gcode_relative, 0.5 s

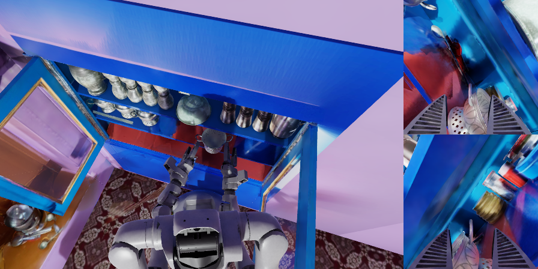R 454 -200 101, 99 -14 3, -6 -58 -81, 74. L 467 6 116, 89 -38 -23, -5 -59 81, 73. Camera -87 -13 1259, 48 -2 -88, -7 -100 -1

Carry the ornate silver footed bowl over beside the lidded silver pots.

T1 G91 G1 X0.1 Y-0.9 Z0.2 A-0.2 B0.0 C-0.1 S74.4
T2 G91 G1 X7.3 Y-3.6 Z-0.9 A-0.7 B0.3 C-0.1 S72.0
